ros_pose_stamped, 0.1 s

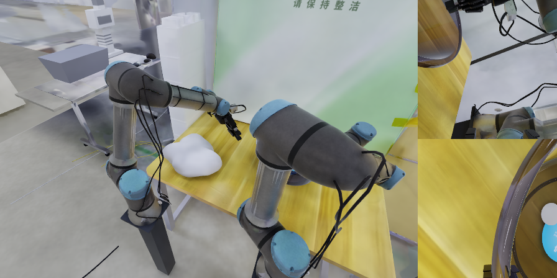R 468 -399 141, 14 15 -98, 65 73 21, 15. L 422 10 262, -54 -80 -27, -43 -2 90, 46. Camera -330 -189 886, 69 33 -64, 43 -90 -1
right_pose: {position: {x: 0.4684, y: -0.3990, z: 0.1414}, orientation: {x: 0.356, y: 0.928, z: 0.098, w: 0.038}}
right_gripper: {position: 0.0150}
left_pose: {position: {x: 0.4219, y: 0.0101, z: 0.2622}, orientation: {x: 0.712, y: -0.361, z: -0.074, w: 0.598}}
left_gripper: {position: 0.0461}

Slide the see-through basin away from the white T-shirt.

right_pose: {position: {x: 0.4687, y: -0.3991, z: 0.1416}, orientation: {x: 0.356, y: 0.928, z: 0.098, w: 0.039}}
right_gripper: {position: 0.0000}
left_pose: {position: {x: 0.4933, y: -0.0203, z: 0.2524}, orientation: {x: 0.685, y: -0.183, z: -0.071, w: 0.701}}
left_gripper: {position: 0.0463}
